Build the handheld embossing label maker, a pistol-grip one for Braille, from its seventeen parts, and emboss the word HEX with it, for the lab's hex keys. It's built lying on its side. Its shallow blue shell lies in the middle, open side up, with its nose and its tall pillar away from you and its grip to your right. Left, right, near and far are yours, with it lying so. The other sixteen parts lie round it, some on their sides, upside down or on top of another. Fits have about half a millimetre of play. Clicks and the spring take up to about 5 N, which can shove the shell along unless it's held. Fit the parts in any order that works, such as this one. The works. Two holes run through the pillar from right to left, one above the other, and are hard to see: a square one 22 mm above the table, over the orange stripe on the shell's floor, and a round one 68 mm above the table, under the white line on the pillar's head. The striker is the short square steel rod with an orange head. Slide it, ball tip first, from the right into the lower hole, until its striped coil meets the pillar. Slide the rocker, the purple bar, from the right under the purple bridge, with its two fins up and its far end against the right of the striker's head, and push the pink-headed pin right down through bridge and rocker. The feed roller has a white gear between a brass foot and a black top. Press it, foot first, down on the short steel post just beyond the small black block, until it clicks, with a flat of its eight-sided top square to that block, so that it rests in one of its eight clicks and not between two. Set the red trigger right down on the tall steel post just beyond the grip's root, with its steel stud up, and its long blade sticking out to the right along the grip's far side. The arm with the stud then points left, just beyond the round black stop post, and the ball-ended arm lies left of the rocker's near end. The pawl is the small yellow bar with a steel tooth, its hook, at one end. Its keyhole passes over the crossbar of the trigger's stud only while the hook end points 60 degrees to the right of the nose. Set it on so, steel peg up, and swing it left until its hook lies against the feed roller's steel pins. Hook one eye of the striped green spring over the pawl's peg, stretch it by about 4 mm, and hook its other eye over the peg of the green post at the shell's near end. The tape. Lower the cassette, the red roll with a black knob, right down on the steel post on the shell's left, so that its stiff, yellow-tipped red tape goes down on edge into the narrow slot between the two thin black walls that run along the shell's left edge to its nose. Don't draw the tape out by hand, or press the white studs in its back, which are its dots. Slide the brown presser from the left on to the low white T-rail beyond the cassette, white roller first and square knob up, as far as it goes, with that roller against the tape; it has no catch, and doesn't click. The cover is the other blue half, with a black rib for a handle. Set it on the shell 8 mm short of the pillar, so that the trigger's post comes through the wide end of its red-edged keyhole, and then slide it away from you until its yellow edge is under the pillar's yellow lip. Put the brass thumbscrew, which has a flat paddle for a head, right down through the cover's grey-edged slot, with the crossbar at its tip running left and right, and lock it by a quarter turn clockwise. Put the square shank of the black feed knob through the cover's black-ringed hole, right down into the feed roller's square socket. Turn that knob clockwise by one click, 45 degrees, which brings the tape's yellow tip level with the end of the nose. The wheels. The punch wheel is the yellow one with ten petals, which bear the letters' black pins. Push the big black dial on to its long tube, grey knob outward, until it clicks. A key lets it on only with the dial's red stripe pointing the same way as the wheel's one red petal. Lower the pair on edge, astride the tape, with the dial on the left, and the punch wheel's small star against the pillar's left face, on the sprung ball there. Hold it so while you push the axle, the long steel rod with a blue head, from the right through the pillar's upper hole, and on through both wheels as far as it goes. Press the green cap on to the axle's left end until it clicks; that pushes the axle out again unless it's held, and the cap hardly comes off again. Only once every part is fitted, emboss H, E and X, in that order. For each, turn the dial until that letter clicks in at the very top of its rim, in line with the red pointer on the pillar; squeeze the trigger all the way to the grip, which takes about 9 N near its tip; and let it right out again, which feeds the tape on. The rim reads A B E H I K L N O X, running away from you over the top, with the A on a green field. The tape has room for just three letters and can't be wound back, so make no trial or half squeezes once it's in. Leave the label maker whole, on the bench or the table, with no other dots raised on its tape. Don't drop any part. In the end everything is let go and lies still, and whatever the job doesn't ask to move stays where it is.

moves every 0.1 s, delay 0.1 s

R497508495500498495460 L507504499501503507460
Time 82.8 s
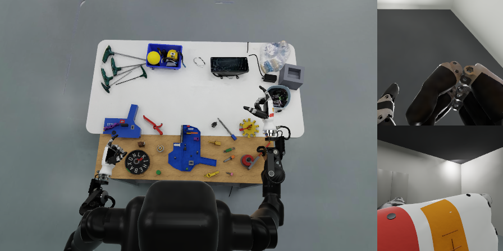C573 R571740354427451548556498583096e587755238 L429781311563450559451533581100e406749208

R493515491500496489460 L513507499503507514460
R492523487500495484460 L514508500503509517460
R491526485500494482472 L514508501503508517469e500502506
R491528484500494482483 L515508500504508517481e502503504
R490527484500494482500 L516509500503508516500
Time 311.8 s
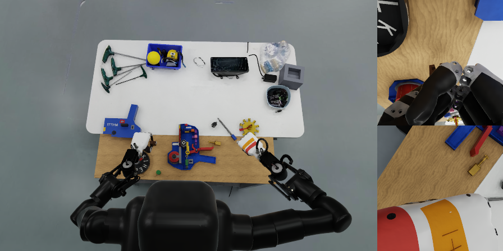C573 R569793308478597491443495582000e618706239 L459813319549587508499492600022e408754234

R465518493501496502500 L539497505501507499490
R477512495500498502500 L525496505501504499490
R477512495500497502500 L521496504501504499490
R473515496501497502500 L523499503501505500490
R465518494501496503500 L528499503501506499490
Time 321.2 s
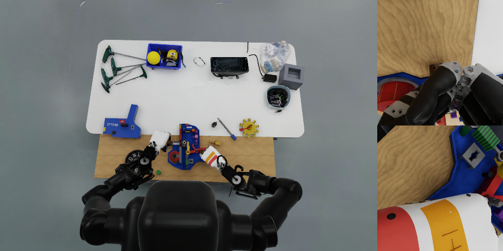C573 R528826301469595494432482571000e597737259 L479820321547588501516490598021e415755249

R501503497 L508499499
R501503497 L510498499
R500503497 L500500500500500500490
R500503497 L500500500
R501503497
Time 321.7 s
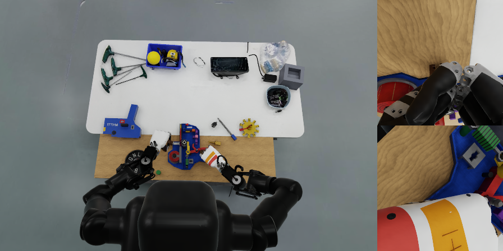C573 R528826301469595494432482571000e597737259 L480820322547588502516490598021e416755249

R501503497
R500503497
R500503497 L499499499
R500503497 L497497497500501498490
R501503497 L497498497
R501503497 L497500498
R500503497
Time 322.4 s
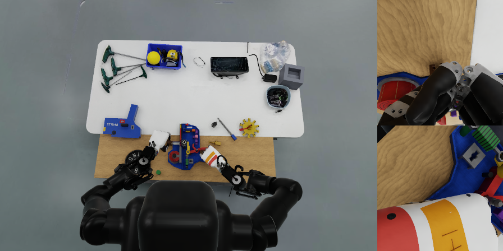C573 R528826301469595494432482571000e597737259 L479819321548588501517489598021e414755248

R500503497
R500503497
R501503497
R501503497
R500503497
R500503497
R500503497
R501503497 L500499500500499501490
R501503497 L502499500
R500503497 L506500500
R500503497 L507501500
R500503497 L505501500
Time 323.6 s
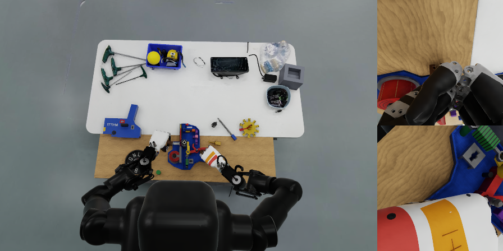C573 R528826301469595494432482571000e597737259 L480819321548588502516489598021e415755248

R500503497 L505500500
R501503497 L500500500
R501503497
R500503497
R500503497
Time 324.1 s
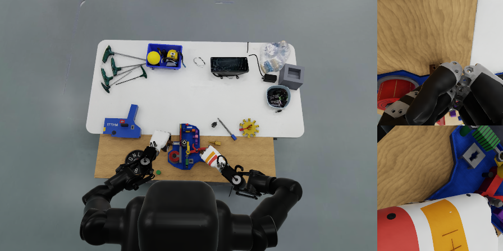C573 R528826301469595494432482571000e597737259 L480819321548588502516489598021e415755248

R500503497
R501503497 L499499500
R500503497 L497499500
R500503497 L497499500
R500503497 L498499500
R500503497
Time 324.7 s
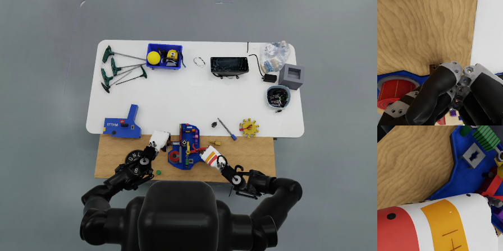C573 R528826301469595494432482571000e597737259 L479819321548588502516489598021e415755248

R501503497
R500503497
R500503497
R501503497
R500503497
R500503497 L499502501500499501490
R501503497 L499504501
R501503497 L503504500
R500503497 L507502500
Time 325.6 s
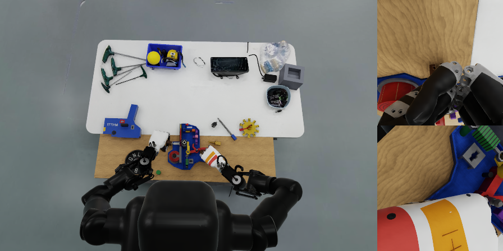C573 R528826301469595494432482571000e597737259 L478820321547588502515490598021e415755248

R500503497 L507500500
R500503497 L505500500
R501503497 L505500501
R501503497 L506500501
R500503497 L500500500
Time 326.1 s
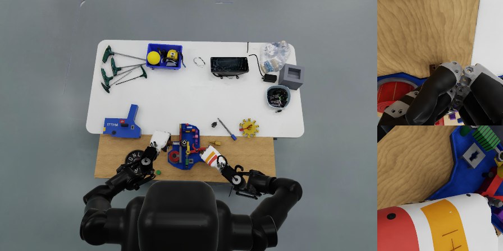C573 R528826301469595494432482571000e597737259 L480820322547588502514490598021e416755249

R500503496 L500500500500500500490
R500503496
R500503497
R500503497
R500503496
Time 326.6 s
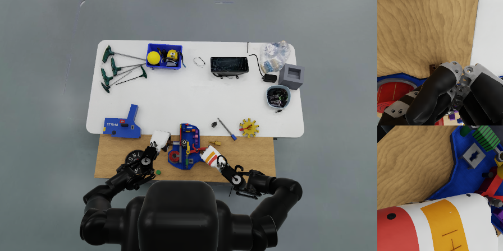C573 R528826301469595494432482571000e597737259 L480820322547588502514490598021e416755249

R500503497 L499499499
R500503497 L497498498500502500490
R500503496 L497499499
R500503496 L497500499
R500503497
R500503497
